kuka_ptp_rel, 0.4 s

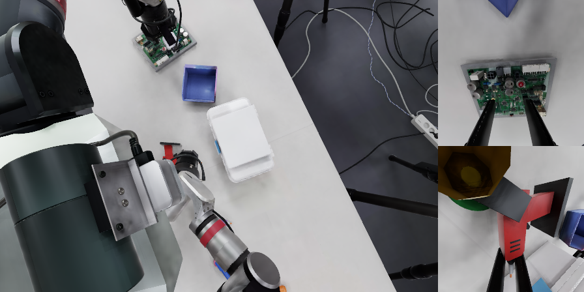R joints -55 -18 101 -97 -8 58 -123, 125 88 50, 18 38 -91, 42 80 42, 13. L joints -40 78 -81 -63 -59 -30 15, 214 547 69, 1 -1 -100, -99 -17 -1, 47. Camera 182 -23 918, 6 14 -99, 91 -40 0

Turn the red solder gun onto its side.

R: PTP_REL {A1 1.01, A2 1.00, A3 0.54, A4 4.00, A5 0.93, A6 -2.89, A7 0.16}
R: GRIP(0.0)
L: GRIP(47.6)
